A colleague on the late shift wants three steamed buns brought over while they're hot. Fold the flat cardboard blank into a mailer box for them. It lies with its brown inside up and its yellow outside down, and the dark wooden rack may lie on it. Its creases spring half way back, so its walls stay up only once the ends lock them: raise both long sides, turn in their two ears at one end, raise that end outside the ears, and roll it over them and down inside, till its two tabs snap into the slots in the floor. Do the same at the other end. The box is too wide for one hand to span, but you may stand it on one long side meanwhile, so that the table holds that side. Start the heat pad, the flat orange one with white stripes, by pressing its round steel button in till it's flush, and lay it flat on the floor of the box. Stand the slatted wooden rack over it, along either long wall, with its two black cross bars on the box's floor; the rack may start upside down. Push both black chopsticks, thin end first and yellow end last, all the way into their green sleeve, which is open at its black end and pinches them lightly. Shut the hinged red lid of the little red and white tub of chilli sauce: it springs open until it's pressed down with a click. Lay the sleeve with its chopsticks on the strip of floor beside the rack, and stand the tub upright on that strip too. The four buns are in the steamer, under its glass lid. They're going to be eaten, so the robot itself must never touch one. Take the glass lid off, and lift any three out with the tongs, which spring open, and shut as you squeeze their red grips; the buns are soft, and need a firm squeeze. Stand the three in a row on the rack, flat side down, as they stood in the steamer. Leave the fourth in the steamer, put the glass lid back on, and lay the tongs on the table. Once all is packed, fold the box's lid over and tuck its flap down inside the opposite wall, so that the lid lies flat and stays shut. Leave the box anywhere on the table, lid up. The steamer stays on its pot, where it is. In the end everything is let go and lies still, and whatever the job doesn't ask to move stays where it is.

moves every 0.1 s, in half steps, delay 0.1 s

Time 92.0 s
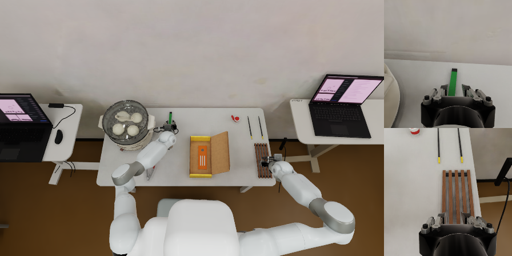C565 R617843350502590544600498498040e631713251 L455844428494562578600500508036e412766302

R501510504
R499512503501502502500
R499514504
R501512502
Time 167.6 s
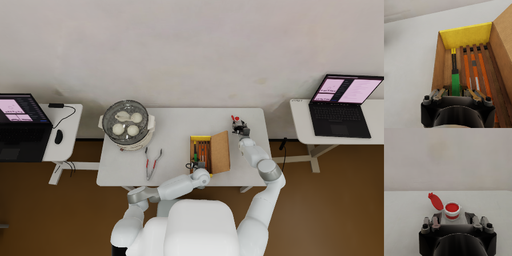C565 R583850431499552586600500501058e589743303 L500853359487576564599517499026e427789279

R497510516
R492510513500502500500
R495510512
R494510514500502500500
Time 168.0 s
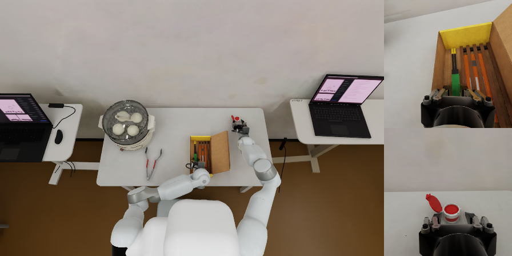C565 R583852434501552586600499499058e585746304 L500853359487576564599517499026e427789279

R494510514
R492508509
R492504502500502500471
R494502500500502500471
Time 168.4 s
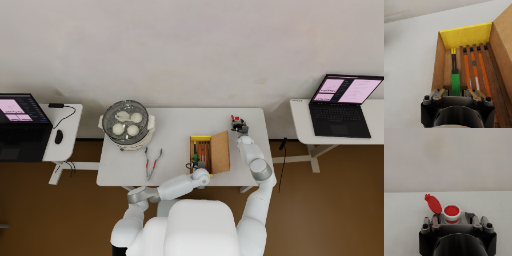C565 R583853436502552586600499498053e582749304 L500853359487576564599517499026e427789279

R494500502501500502480
R494500502501500502492
R496500501502500499492
R496502501500500500492
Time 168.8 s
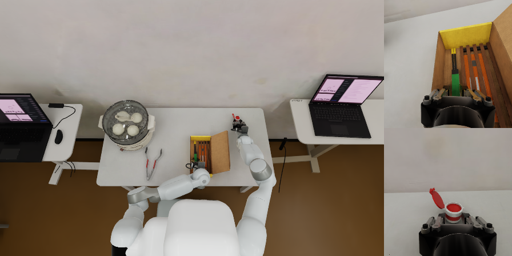C565 R583853436502551586600500498038e582749304 L500853359487576564599517499026e427789279

hold
hold
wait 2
Le493484525
Le488468548
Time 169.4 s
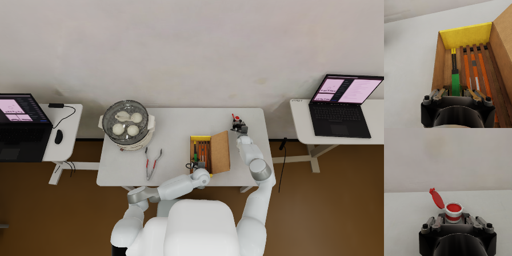C565 R583854436502552586600500498038e581750304 L500853359487576564599517499026e426788280

Le488460556
Le490454560
hold
L494502500
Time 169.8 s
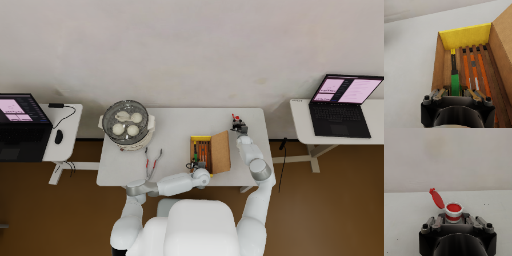C565 R583854436502552586600500498038e581750304 L501853359488576564599517499026e425782288

L492504496
L494502500
hold
hold
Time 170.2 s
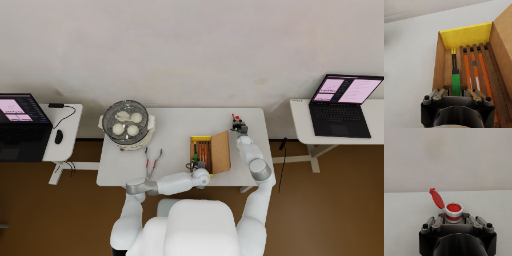C565 R583854436502552586600500498038e581750304 L500853359488576564599517499026e424781290

hold
hold
hold
R500470500 L499456498
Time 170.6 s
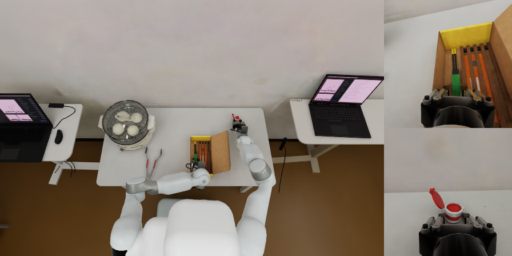C565 R583854436502552586600500498038e582748304 L500853359488576564599517499026e424780292

R500440500 L499412498
R505400494502498499490 L510384505
R508382485502496499490 L511384503
R507392483502494499490 L487426504502512499474e481290645
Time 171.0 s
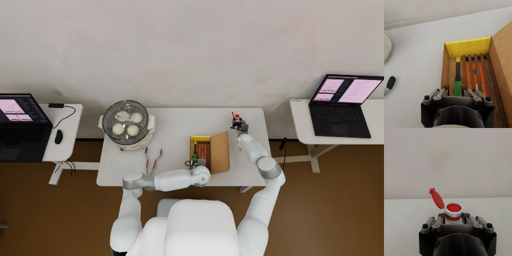C565 R580842435501552585600500499038e590738304 L500838357488577562599516500026e420771298

R510408484e561440468 L450458516504524505474e446358567
R507420483502498499490e552454467 L435494501497524503486
R506444492 L472500490496516499500
R506444492501498502490 L475496493497516499500
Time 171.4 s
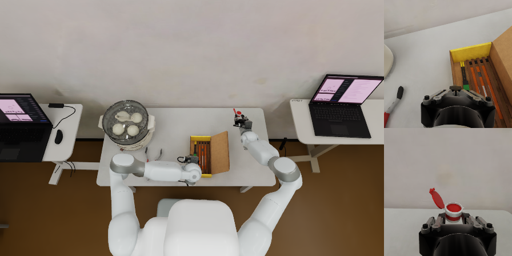C565 R580825431498552586600499503038e602725299 L492831359495578563598516487000e410745313

R502436487500496500490 L468496493497522497500e441456491
R505418488 L450498495495522497500e428450483
R508444491502498499490 L473496494496516499500
R501446491 L470498493497516499500
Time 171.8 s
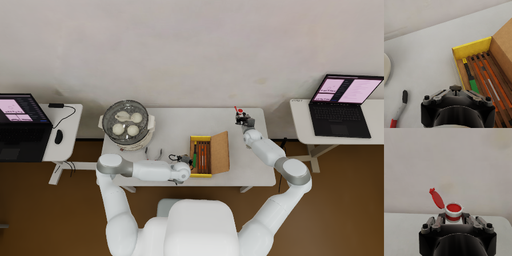C565 R579813429496552586600500505038e607718295 L484831359504579561595515474000e398738310

R497438484500498500490 L468498491495522497500
R491422484502496499490 L448500493494522500500
R499444490e524484471 L474496496497516497500
R489454485502498499490e521490474 L468498493497514497500
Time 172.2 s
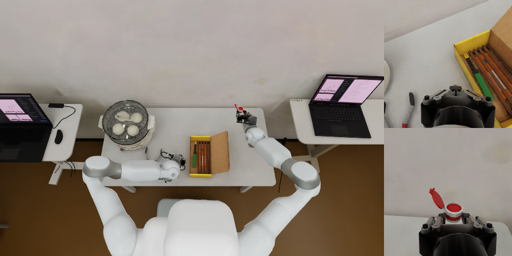C565 R577802426493552585600500508038e611712290 L477831358514581557591512460000e387731305

R473452475 L463498491495522497500
R462440474501496502490 L448500495496522499500
R475454487 L472498496497514499500
R472468484502498499490 L471500494496514499500
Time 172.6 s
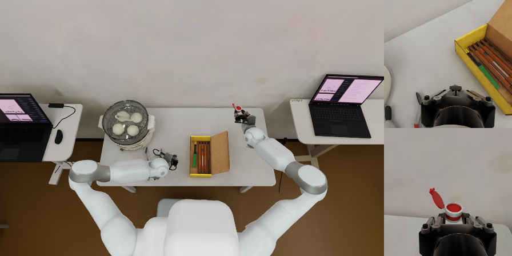C565 R571794422491552585599500510038e615709286 L469831357522582552585510448000e377726298

R454476475502498499490 L464498492495522497500
R435474468500494500490 L445498498496522499500
R460480481 L465500501496512499500
R459486484e501506497 L465500501497512499500
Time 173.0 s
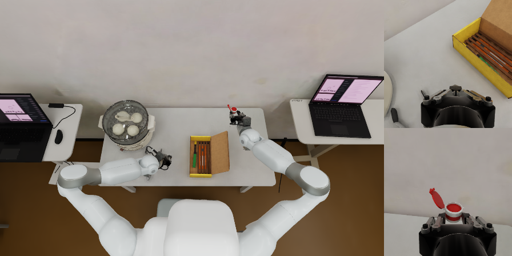C565 R562789417489552585599500513038e615707285 L462830356530584546577507436000e371721291

R447494477502498499490e499510503 L460500494495520497500
R427500468501494502490 L441502500494520500500e480464475
R454502479 L463500503498514501500e493470492
R452500480500496500490 L461500504498512501500
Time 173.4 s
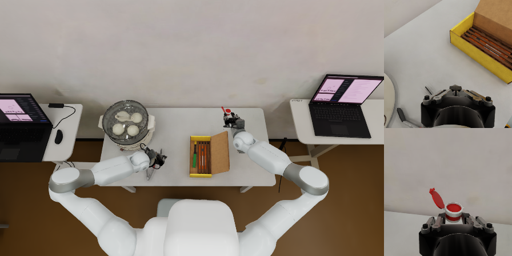C565 R552788413488551585599500514038e615708286 L454830355537584538568503427000e367716286

R443502474500496500490 L458500494495520497500
R425504469500494500490 L442498504496520499500
R450504480 L461500504498512501500
R449508478500494500490 L485500505
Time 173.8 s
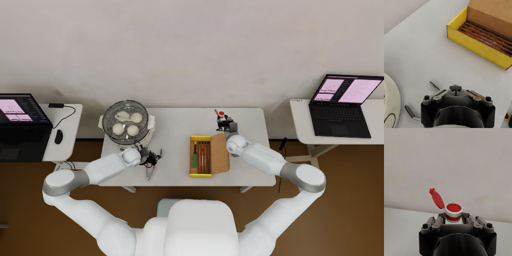C565 R541788408486551585599499517038e612709289 L446830355543585531557501418000e364713283

R445512473
R430514465500494500490
R449510476e491518511
R453512477e489522512
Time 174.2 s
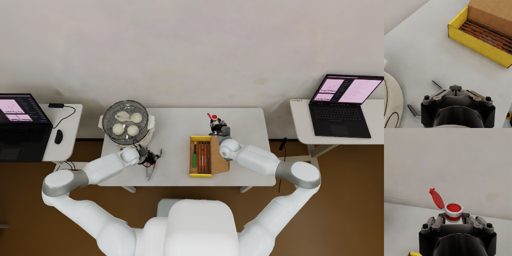C565 R531791403483551584598499520038e609710292 L445830355543585531557501418000e364712283

R449520472500498500490
R430526463498492501490 Le504492507
R452516475 Le504490507
R457518476
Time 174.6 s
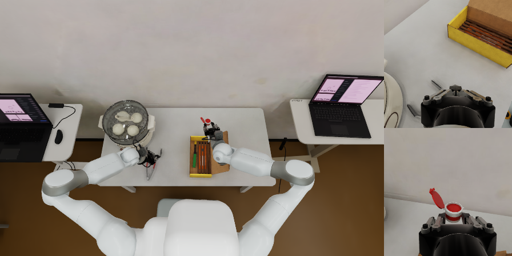C565 R521794398481552584598500522038e606713296 L445830355543585530557501418000e364712283

R449524472502496499490
R434534462500492500490
R458526473
R459524475
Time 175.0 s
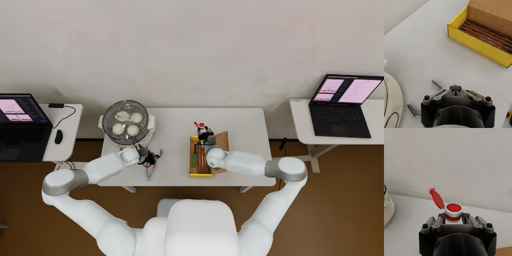C565 R511799393479551583597500524038e601716300 L445830355543585530557501418000e365711283

R451526471500496500490
R436536464500492500490e469536520
R459526475e479530513
R458526473
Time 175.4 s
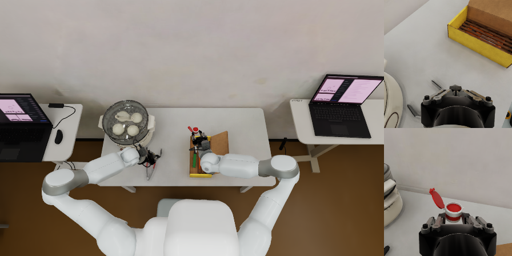C565 R502804388477551583596499527038e596721304 L445830355543585530557501418000e365711283

R451526471500498500490
R436534464498494501490
R459524475
R461524477500496500490
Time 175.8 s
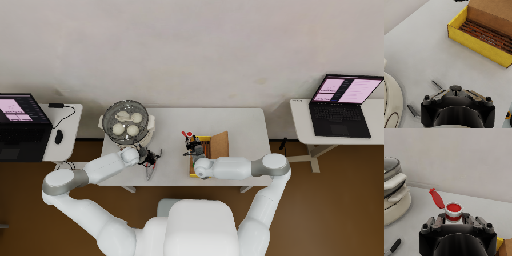C565 R493809383475551582596500529038e590726307 L445830355543585530557501418000e365711284

R452528473
R440536462500494500490
R456524472e475532506
R463524476e474534504
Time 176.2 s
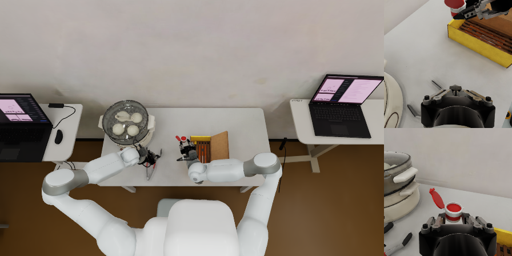C565 R483814377473551582595500532038e583731310 L445830355543585530557501418000e365711284

R454528473500498500490
R436534464500494500490
R459524475
R461528477500496500490
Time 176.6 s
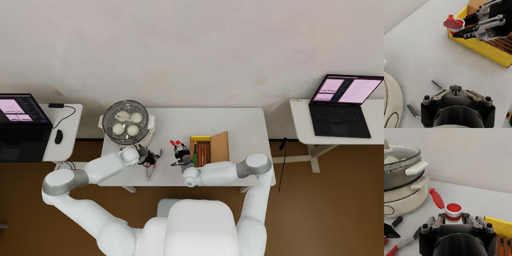C565 R474819372471551581594500534038e576737312 L445830355543585530557501418000e365711284

R456536474500496500490 Le504492507
R445544465 Le504492507
R463528476e475540493
R469536481500496500490e483546486
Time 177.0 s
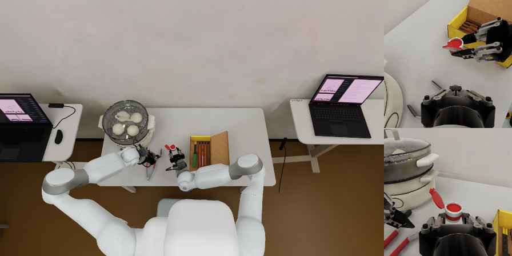C565 R466826367469551580593500536038e568743312 L445830355543585530557501418000e365710284

R472554484500496500490
R467566477
R476542483
R488542489500496500490e498540480
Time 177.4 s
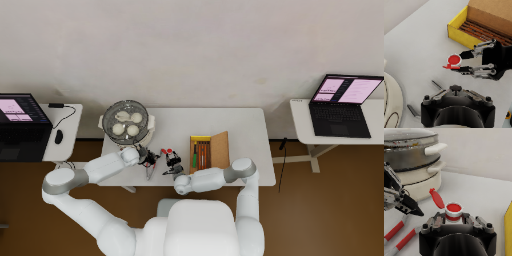C565 R460836364468551580593500537038e564752310 L445830355543585530557501418000e365710284

R496548499500494500490e507544475
R510560497
R509546501
R502534499
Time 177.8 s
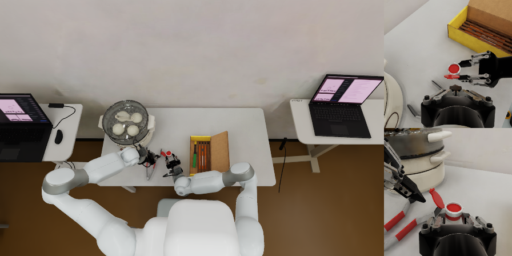C565 R459845364466551579592500540038e563759306 L445830355543585530557501418000e365710284

R499520498
R499516498e507524483
R500516500e509526481
R506522498
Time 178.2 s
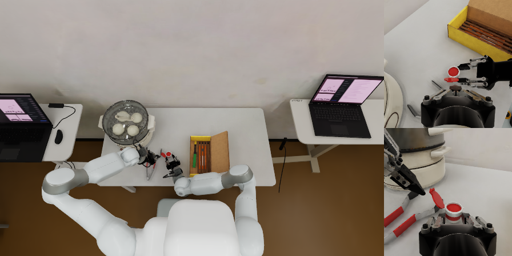C565 R458849363465551579591500541038e562762304 L445830355543585530557501418000e365710284

R506518500
R503514501
R500514500
R500510500e508518485
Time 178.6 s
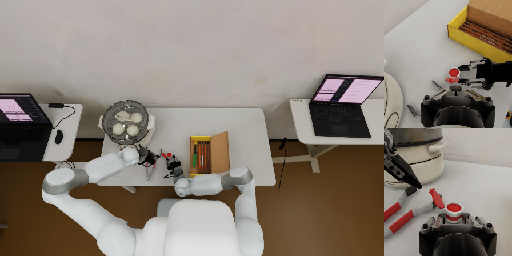C565 R459852364466551579592500540038e562765302 L445830355543585530557501418000e365710284

R499506498e508514487
R504504499
R507502502
R505500503
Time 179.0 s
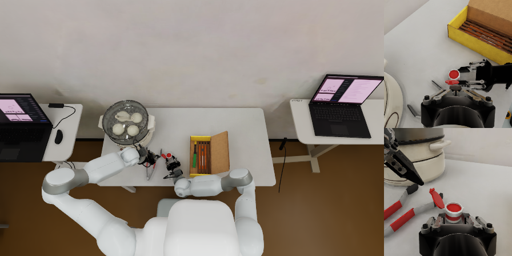C565 R458853363465551579591500540038e562767301 L445830355543585530557501418000e365710284

R505500503
hold
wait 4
L497530505
L493558511
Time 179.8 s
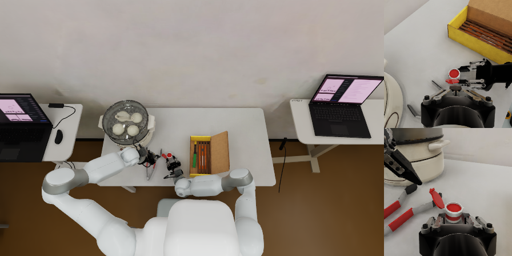C565 R459853363466551579592500540038e563767301 L445831355543585531557501418000e366710285

L486576509496500501500
L487550506
L516524512
L541510518
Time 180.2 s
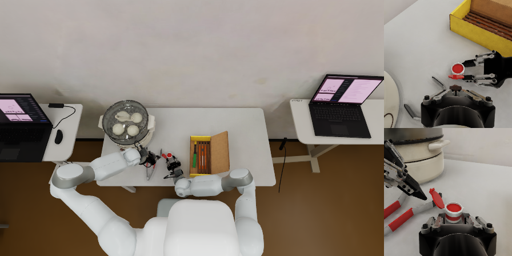C565 R459853363466551579592500540038e563767301 L444842358543585530557500418000e370715290

L536504514
L525502513
L527504512
L534500514
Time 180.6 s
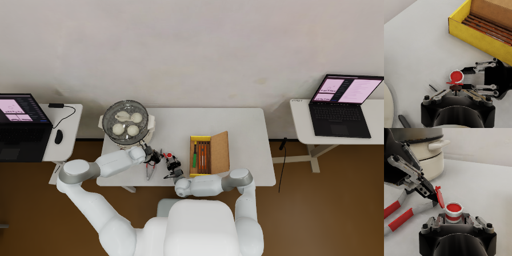C565 R459853363466551579592500540038e563767301 L451843360543585530557500418000e374716295

L524502511
L514502506
L512504505
L511508503
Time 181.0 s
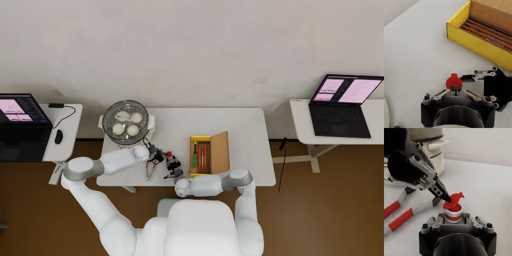C565 R459853363466551579592500540038e563767301 L456843362543585530556500417000e377717298

L512510505
L512510505
L512508505
L509506503
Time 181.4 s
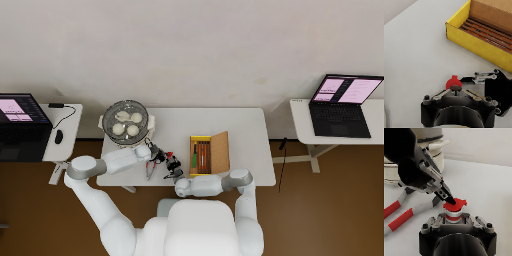C565 R459853363466551579592500540038e563767301 L458845363543585530556500417000e378718300

L505504503
hold
hold
hold
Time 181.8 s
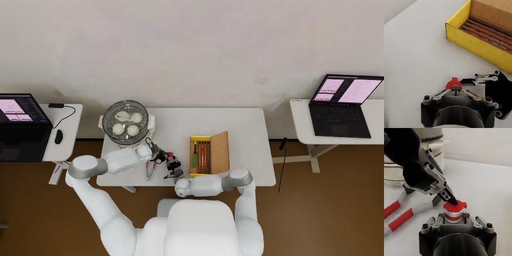C565 R459853363466551579592500540038e563767301 L459845364543585530556500417000e379719301

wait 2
L499504498
L497508497
L495510497
L495512497
L492514496
L492514496
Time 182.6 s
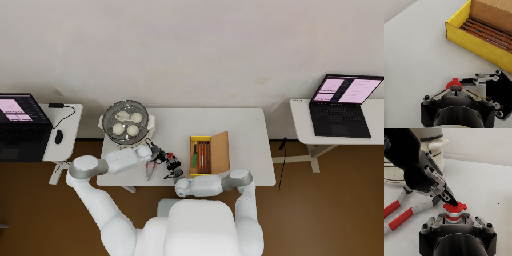C565 R459854363466552579592500540038e563767301 L459846364544585530557500418000e379720301

L492518494
R498496501 L489520493
R496496501 L486522490
R496496501 L484526488
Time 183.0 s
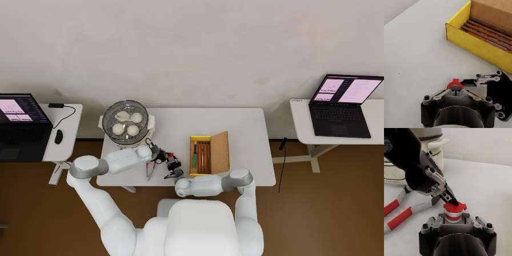C565 R459854363466552579592499540038e563767301 L459847365545584531557500417000e380721301

R496496501 L500500500500500500500
R496496501 L500500500
R497496499
R497498499 L499504496
